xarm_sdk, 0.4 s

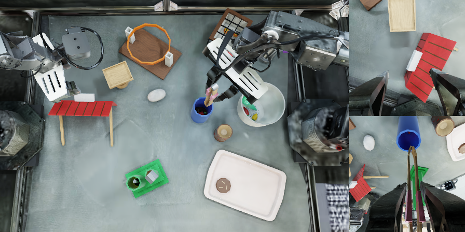R 60 -110 230, -22 31 -92, -77 -64 -4, 17. L 119 238 181, 10 -24 -97, -92 -38 0, 64. Camera -122 -7 845, 21 -2 -98, -1 -100 2
right.set_servo_cartesian([59.9, -109.8, 229.6, -177.8, 22.4, -49.2])
right.set_gripper_position(217)
left.set_servo_cartesian([118.7, 238.1, 181.3, 179.9, -15.0, -67.5])
left.set_gripper_position(837)

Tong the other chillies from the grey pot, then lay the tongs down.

right.set_servo_cartesian([62.3, -144.2, 235.1, -170.0, 16.0, -22.4])
right.set_gripper_position(0)
left.set_servo_cartesian([118.7, 238.2, 181.3, 179.9, -14.9, -67.5])
left.set_gripper_position(850)
